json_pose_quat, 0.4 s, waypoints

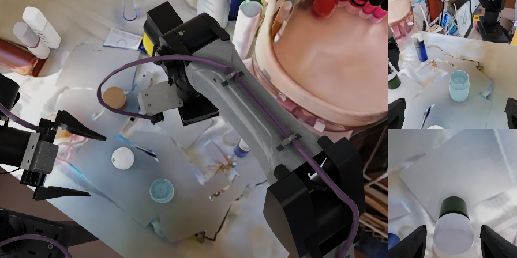R 322 26 65, -1 -1 -100, 86 51 -1, 49. L 155 158 157, 3 -95 -31, -100 -3 -3, 88. Camera 112 -25 704, 25 6 -97, 23 -97 0
{"right": {"position": [0.322, 0.026, 0.065], "rotation": [0.002, -0.493, -0.870, 0.005], "gripper": 0.049}, "left": {"position": [0.155, 0.158, 0.157], "rotation": [0.403, 0.573, -0.570, 0.430], "gripper": 0.088}}

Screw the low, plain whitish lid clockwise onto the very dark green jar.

{"right": {"position": [0.325, 0.023, 0.062], "rotation": [0.000, -0.493, -0.870, -0.001], "gripper": 0.050}, "left": {"position": [0.149, 0.156, 0.164], "rotation": [0.432, 0.579, -0.548, 0.422]}}
